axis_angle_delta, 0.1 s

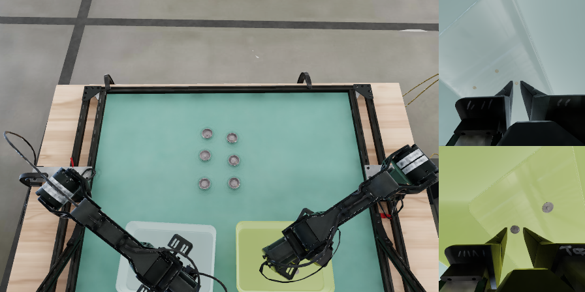R -159 -181 18, 3 -2 -100, -84 54 -3, 28. L -229 169 17, 2 3 -100, -85 53 0, 13. Camera -300 12 1017, 41 1 -91, 0 -100 -1

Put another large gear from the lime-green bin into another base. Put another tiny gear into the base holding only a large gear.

right position: 0.0 0.0 -0.6; rotation: -0.88 -0.11 0.47 0.4; gripper: 2.8
left position: 0.0 0.0 -0.6; rotation: 0.78 -0.62 -0.06 0.1; gripper: 1.3
